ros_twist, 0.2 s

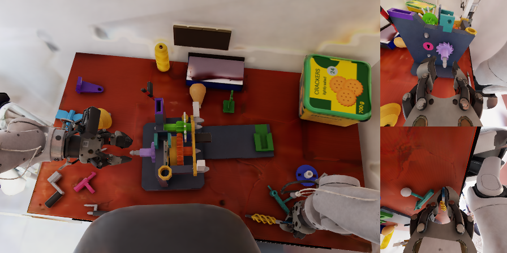R 208 -299 16, -10 11 -99, -98 17 12, 6. L 378 135 146, 0 -96 -27, -98 -4 17, 36. Camera 167 -24 852, 37 0 -93, 0 -100 0

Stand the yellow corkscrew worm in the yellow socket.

right_twist: {linear: {x: -0.001, y: 0.001, z: 0.044}, angular: {x: 0.00, y: 0.00, z: 0.00}}
right_gripper: {position: 0.000}
left_twist: {linear: {x: 0.009, y: 0.011, z: -0.004}, angular: {x: 0.08, y: -0.05, z: -0.07}}
left_gripper: {position: 0.036}
